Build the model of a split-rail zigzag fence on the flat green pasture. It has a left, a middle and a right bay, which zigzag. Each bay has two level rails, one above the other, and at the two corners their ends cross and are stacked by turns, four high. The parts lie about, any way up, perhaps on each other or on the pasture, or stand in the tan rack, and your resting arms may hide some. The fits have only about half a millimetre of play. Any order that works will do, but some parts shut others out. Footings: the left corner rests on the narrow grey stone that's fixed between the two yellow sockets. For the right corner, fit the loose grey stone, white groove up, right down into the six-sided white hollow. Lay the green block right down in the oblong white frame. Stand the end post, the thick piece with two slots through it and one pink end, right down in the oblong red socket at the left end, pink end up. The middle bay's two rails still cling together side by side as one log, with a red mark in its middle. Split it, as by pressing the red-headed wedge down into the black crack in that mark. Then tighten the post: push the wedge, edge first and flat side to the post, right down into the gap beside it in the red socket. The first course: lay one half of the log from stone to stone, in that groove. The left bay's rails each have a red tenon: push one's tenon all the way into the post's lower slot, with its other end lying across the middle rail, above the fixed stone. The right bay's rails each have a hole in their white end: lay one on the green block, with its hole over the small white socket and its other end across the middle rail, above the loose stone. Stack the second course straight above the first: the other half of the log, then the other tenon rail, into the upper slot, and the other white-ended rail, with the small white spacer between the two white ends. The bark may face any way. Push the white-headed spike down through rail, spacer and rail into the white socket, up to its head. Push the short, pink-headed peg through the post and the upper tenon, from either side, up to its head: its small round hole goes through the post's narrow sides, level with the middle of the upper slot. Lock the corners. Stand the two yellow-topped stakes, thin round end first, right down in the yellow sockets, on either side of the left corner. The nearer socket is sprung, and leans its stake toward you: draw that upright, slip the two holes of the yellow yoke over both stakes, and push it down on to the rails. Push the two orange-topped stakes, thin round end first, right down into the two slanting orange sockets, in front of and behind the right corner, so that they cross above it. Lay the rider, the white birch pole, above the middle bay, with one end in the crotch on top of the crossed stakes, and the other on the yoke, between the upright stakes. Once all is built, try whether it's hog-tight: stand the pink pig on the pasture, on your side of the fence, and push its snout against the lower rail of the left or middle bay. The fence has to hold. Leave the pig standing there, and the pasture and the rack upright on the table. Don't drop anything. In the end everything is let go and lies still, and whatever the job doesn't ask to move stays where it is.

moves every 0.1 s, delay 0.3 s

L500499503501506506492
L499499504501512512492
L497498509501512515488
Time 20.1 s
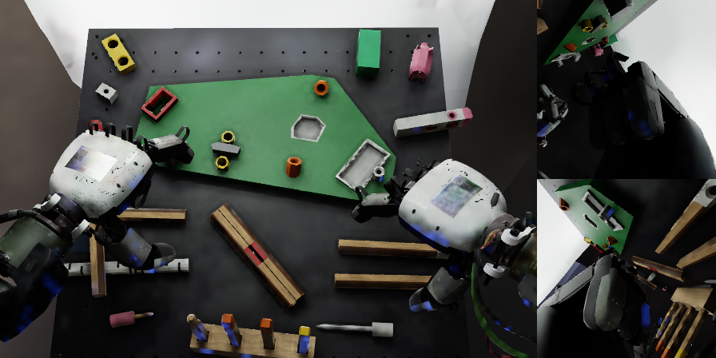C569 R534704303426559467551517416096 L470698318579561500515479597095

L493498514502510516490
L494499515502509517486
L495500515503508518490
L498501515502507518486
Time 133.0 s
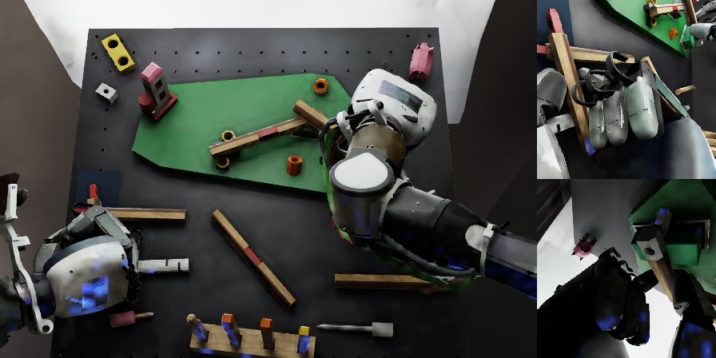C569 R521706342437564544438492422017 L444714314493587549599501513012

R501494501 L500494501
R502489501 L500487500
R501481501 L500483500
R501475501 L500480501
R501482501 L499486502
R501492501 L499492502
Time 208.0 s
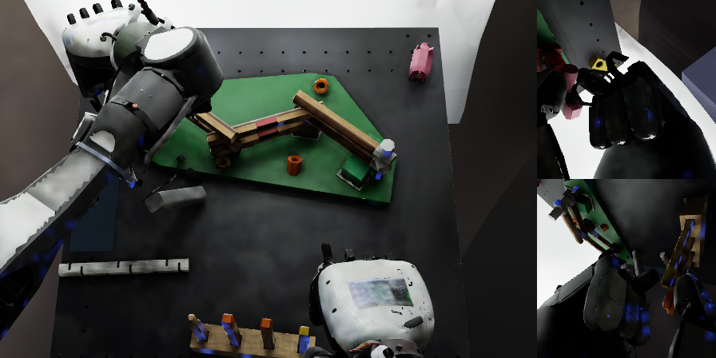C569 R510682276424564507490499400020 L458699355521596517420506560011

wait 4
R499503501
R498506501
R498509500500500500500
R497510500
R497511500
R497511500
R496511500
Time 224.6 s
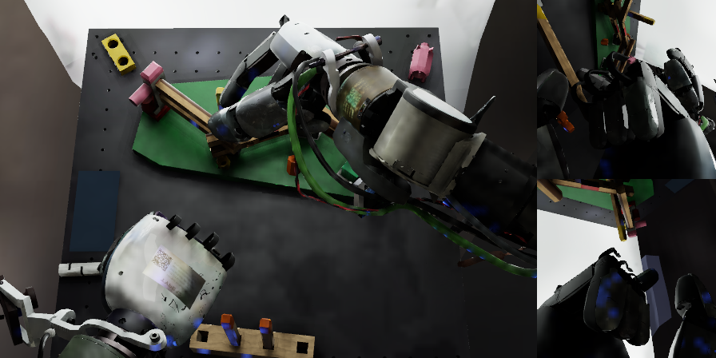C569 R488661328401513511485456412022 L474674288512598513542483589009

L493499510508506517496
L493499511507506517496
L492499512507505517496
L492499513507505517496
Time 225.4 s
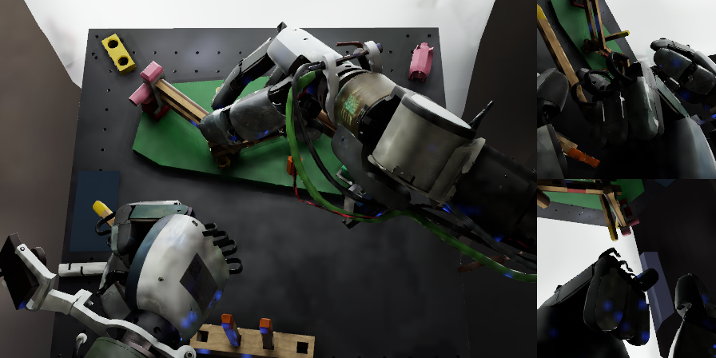C569 R487660326401508513485452414022 L467670297471587541564486575009

L494502513505504518496
L494502513506504518496
L494502513506504519496
L494504512506503519496
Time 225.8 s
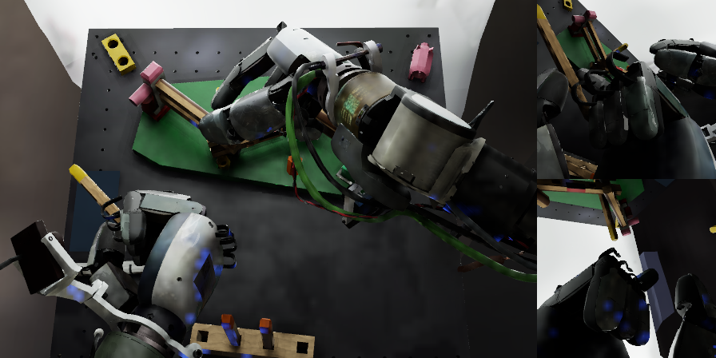C569 R487660326401508513485452414022 L464668303453571552571495570009

L495504512506503518496
L496504512505503519496
L496505512505503519496
L496505512506503519496
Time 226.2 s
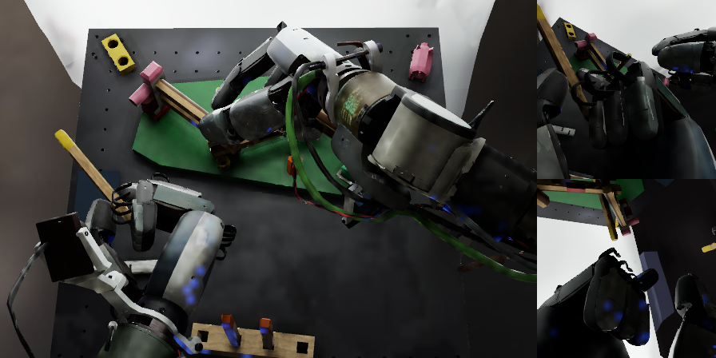C569 R487660326401508513485452414022 L462667308441551562575507566009

L497505512506503519496
L497506511506502519496
L498505511506502519496
L499506510506502519496
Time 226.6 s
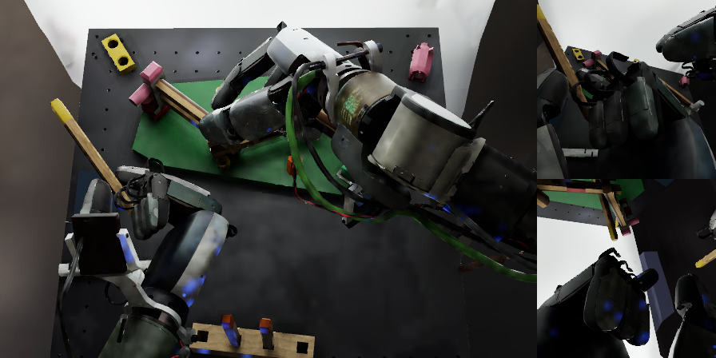C569 R487659326401508513485452414022 L461667313433527570574520564009

L499506510506502519496
L499507509506502519496
L499507509506502519496
L500507508506502519496
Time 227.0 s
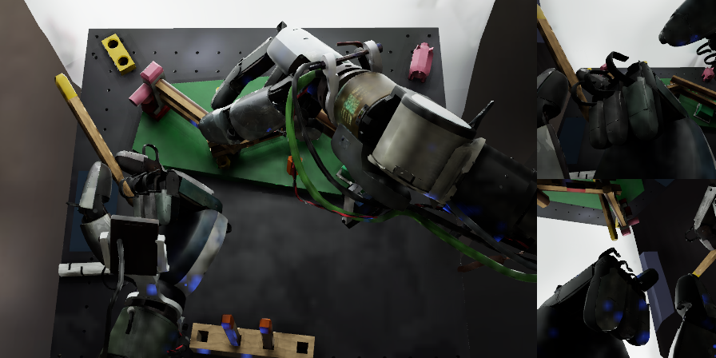C569 R487659326401508513485452414022 L460667317432501574570532564009

L500507508507502519496
L501507507507502519496
L501507507507501519496
L502507506507501519496
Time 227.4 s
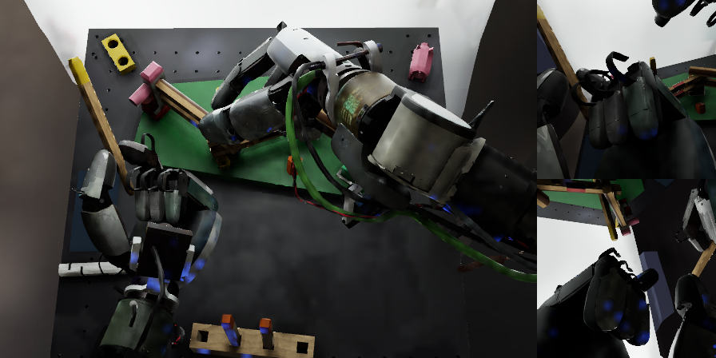C569 R487659326401508513485452414022 L461667320438476575562543566009

L502507506507501519496
L502508505507501519496
L502508505508501519496
L503508504508501519496
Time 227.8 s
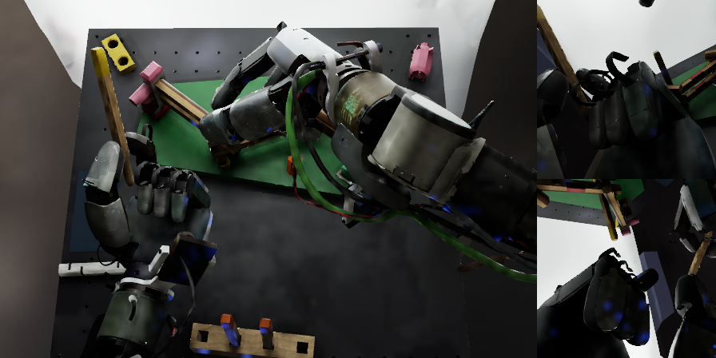C569 R487659326401508513485452414022 L462668323450452572552550569009

L503507503508501519496
L503507502508501518496
L503507502508501518496
L503507502508501519496
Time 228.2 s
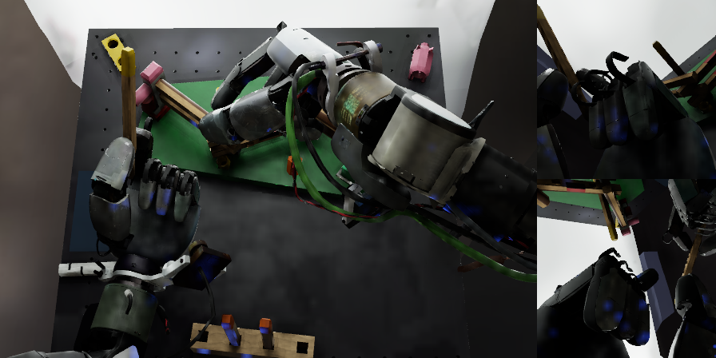C569 R487659326401508513485452414022 L464669324465434567541553574009

L503507501509501519496
L502507500509500518496
L502507500509500518496
L503506499509501518496
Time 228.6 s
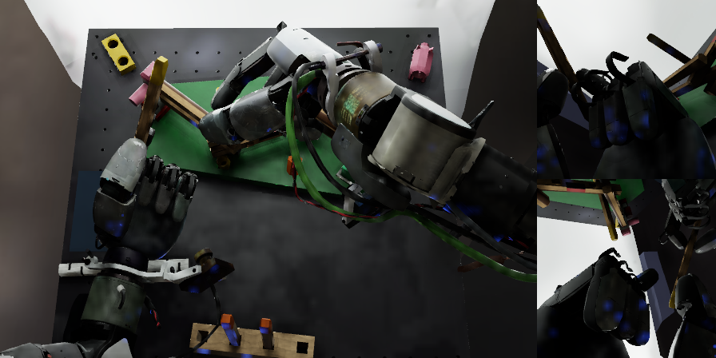C569 R487659326401508513485452414022 L466670325485420558530552580009

L503506498509501519496
L500505499505500511496
L498504500501499503496
L499503500
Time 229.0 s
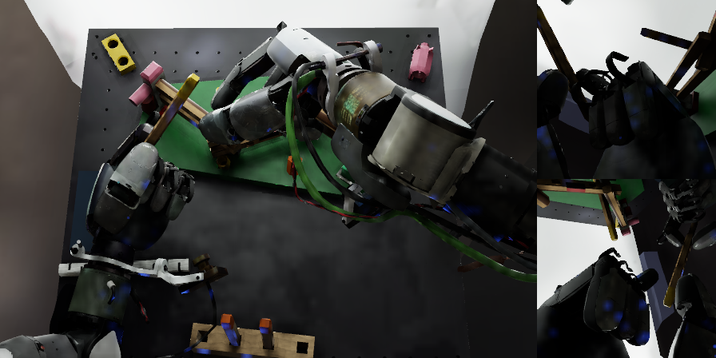C569 R487659326401508513485452414022 L468671324507412546518547586009

L500502499
L500502499
L499502500
L499502500
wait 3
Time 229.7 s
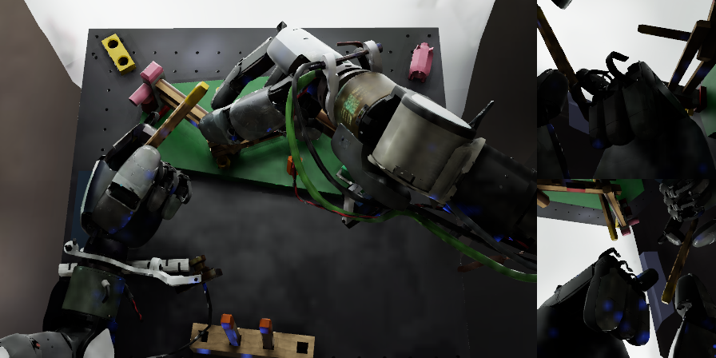C569 R487659326401508513485452414022 L469672324516411542514544589009

hold
R495500501500500499500
R489501502500501498500
R486501502
R485501500
R488501501
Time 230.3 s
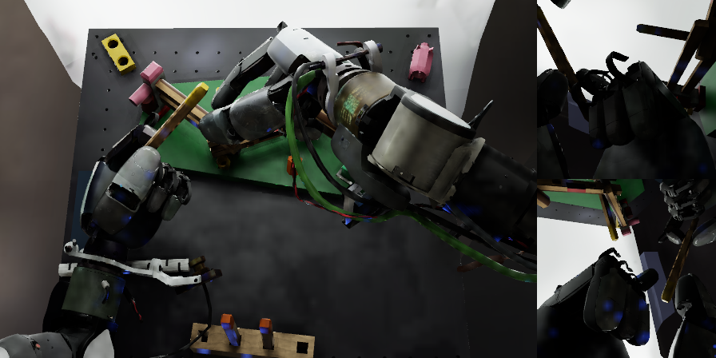C569 R487660327401508514484452414022 L469672324516411542514544589009

R491501502
R495501502
R495501501
R493501501
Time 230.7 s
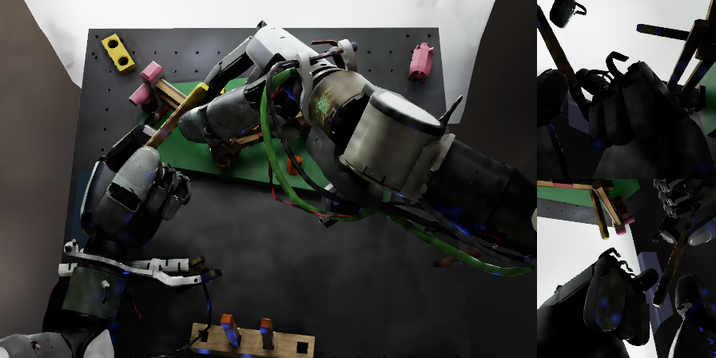C569 R482659327401508514484452414022 L469672324516411542514544589009

R492502502
R494502501
R498502501499500500475
R500501501500500500475
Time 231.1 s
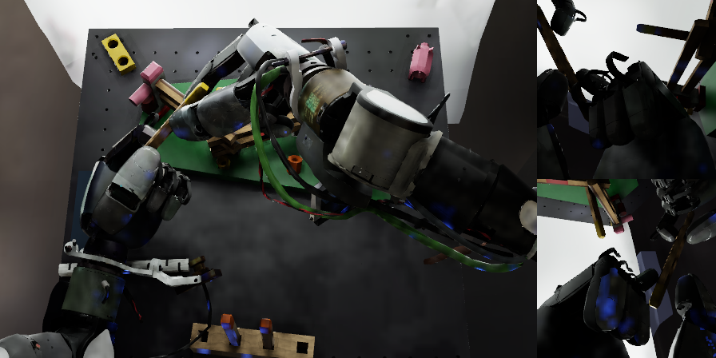C569 R479659327401508514484452414022 L469672324516411542514544589009

R501501502500500499487
R500501501500500499495
R500501501500500500495
R500501500500500500495
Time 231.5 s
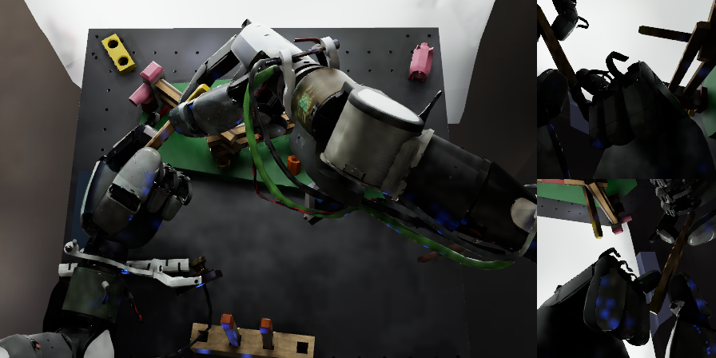C569 R478659328401509514484452414010 L469671323516410541514543589009

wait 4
L500500500500500500527
L500500500500500500527
L500500500500500500517
L502499498501501501511
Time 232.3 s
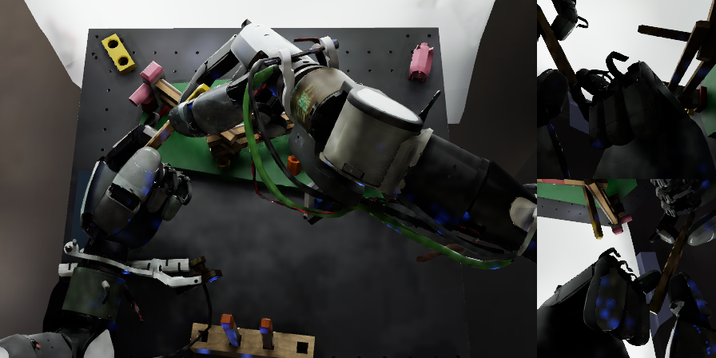C569 R478660328401509514483452414010 L469672324516410541514544589009

L502499499501501501508
L501499499501501500506
L501499499500500500505
hold
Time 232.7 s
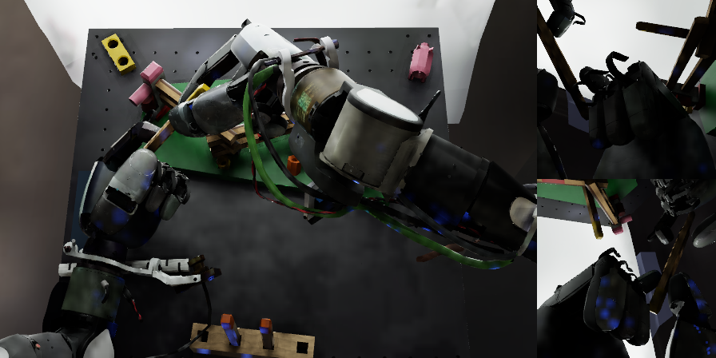C569 R478660328401509514483452414010 L468672324515411543513545589023

hold
R500498500 L497501499
R500496500 L493502498
R500495500 L487504498
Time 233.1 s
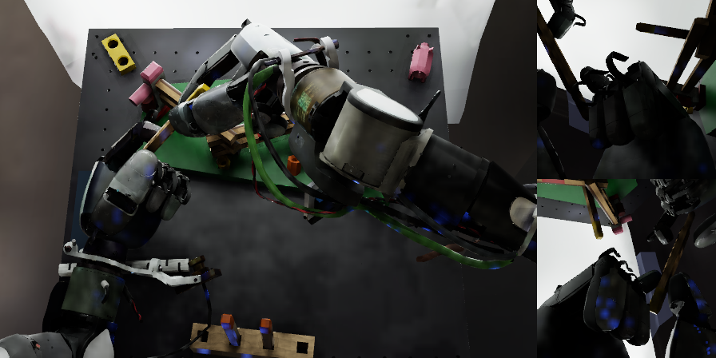C569 R478660328401509514483452414010 L469672324516411542513544589025

R500494500 L484503498
R500494501 L484503499
R500495501 L486502499
R500495501 L489501499
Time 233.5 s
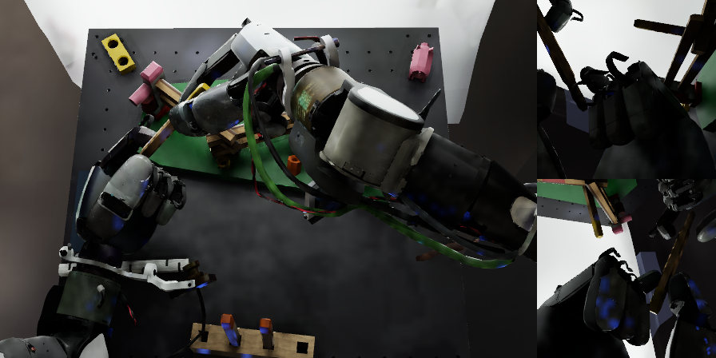C569 R478659328401509514483452414010 L466673323516411543514545588025

R500496500 L491501499
R499496500 L491501499
R499496500 L491501499
R499497500 L491501499
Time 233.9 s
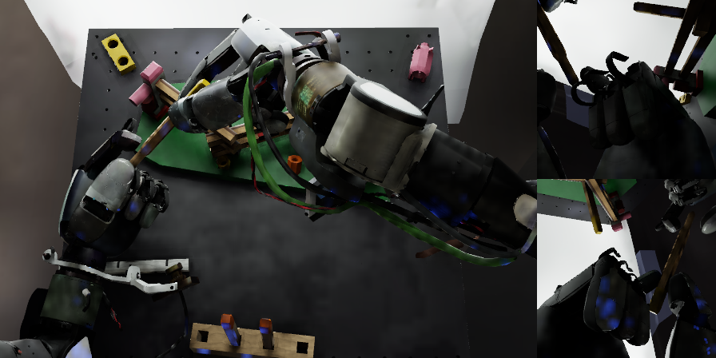C569 R479657328401509514483452414010 L462674323516411543514545588025

R499498500 L494500500
L497499500
L498499500
hold
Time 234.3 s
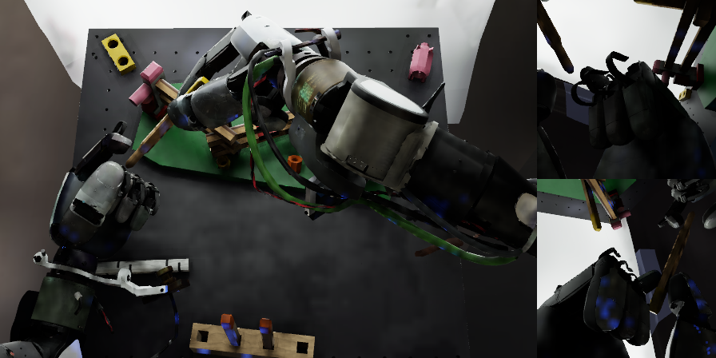C569 R479656328401509514483452414010 L459675322516411543514545588025

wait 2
R501501501505496495495 L495499501497499493505
R501503501510491491495 L491499502492498486505
R500506502512489490495 L490500503490498483507
R500509502512489490495 L491500502490498483507
R500513502512489490495 L489500503491497483508
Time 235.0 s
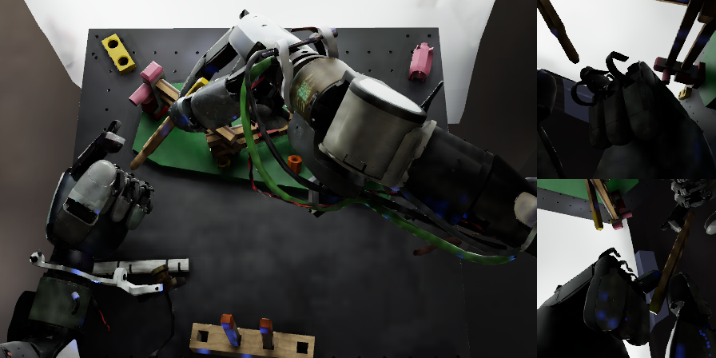C569 R479657328401513511484456411010 L457675323510411545515546587026

R501517501511490490495 L487500503491497482507
R501520501511489489495 L485501504491496482508
R501522501512489489495 L484501505492496483507
R500522500512489490495 L483501506493495483508
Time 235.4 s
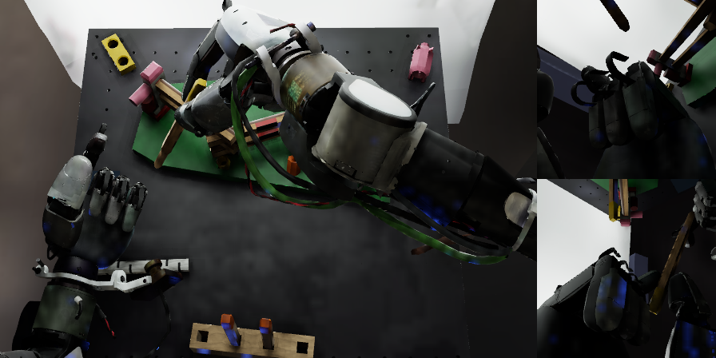C569 R480660329404528499493474404010 L451676324487419557524553581029

R501523500512488489495 L483501507493494483507
R501524499511488489495 L482502507494494482508
R500524499511488489495 L482502507495494482507
R500523499511489489495 L482503508496493482509
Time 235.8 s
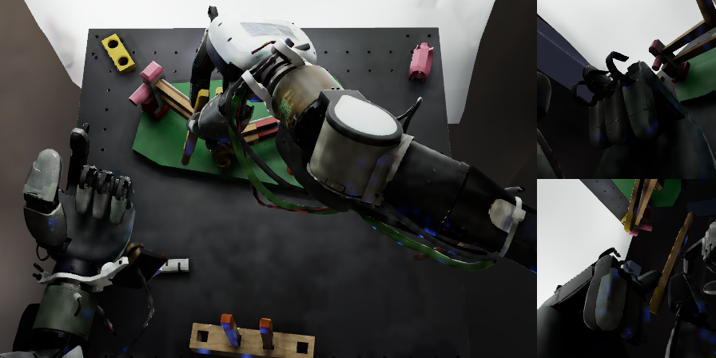C569 R481667331409542493503489401010 L445677326467431564532555577033

R500522499511489490495 L482503509497493482508
R499519499510490491495 L483503510498493482508
R499517498508491492495 L483503510498493483507
R499513498506493493495 L483503511499492482508
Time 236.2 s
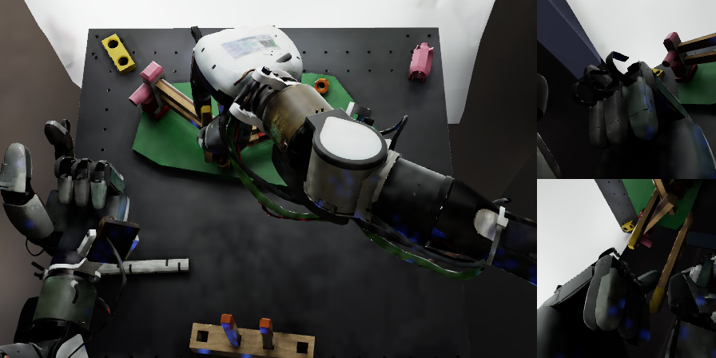C569 R482676332420559488519506402010 L436679329442450564539552576038

R499510498505494495495 L483503512499492482507
R499506498503497498495 L484503512500492482508
R499503498 L485504512501492483507
R500502499 L486504513502492483508
